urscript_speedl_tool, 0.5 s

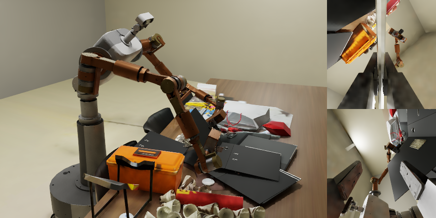R 229 662 1421, 33 0 94, -28 95 10, 48. L 256 761 1779, -33 1 -94, 71 -65 -26, 2. Base. Camera 902, 0 34 94, 100 0 0

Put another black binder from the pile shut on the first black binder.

speedl(in_tool([0.000, 0.000, 0.000, 0.00, 0.00, 0.00]), a=5) # right
rq_move(110) # right
speedl(in_tool([-0.045, -0.021, 0.001, 0.00, 0.00, 0.46]), a=5) # left
rq_move(255) # left
set_base([0.000, 0.000, 0.000])
